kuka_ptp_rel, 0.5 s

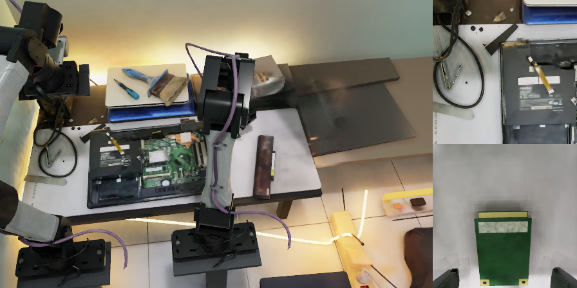R joints -16 110 69 -48 0 -43, 325 -276 26, 1 -1 -100, 45 -90 1, 50. L joints -16 76 91 -80 -7 -14, 273 121 297, 45 0 -89, -1 -100 -1, 90. Camera -380 -131 952, 58 -8 -81, -12 -99 0

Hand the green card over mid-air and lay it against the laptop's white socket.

R: PTP_REL {A1 0.04, A2 0.13, A3 -0.02, A4 0.04, A5 0.00, A6 0.04}
R: GRIP(50.4)
